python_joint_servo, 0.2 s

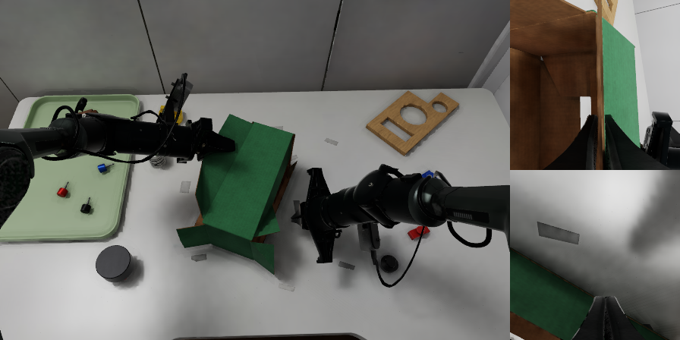R joints 27 105 -43 61 15 54, 292 -92 48, 28 41 -87, -94 -5 -33, 0. L joints -10 124 -71 -88 60 59, 406 38 134, 16 -91 -39, -19 -41 89, 2. Camera -1 -2 698, 53 -1 -85, -2 -100 0
right.servo_j([0.474, 1.825, -0.745, 1.058, 0.267, 0.944])
right.gripper.move(0.000)
left.servo_j([-0.167, 2.156, -1.248, -1.538, 1.050, 1.024])
left.gripper.move(0.002)

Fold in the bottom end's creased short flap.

right.servo_j([0.697, 1.742, -0.588, 0.871, -0.024, 0.831])
right.gripper.move(0.001)
left.gripper.move(0.000)
